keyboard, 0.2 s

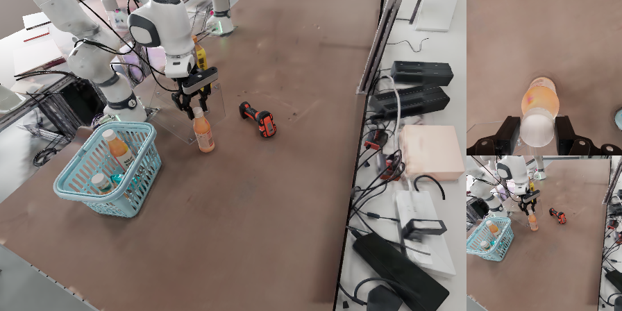R -185 528 679, 0 100 1, -76 1 -66, 39. Camera 718, -8 75 65, 99 11 0

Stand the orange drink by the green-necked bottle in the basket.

> a1 r36 s1 x39
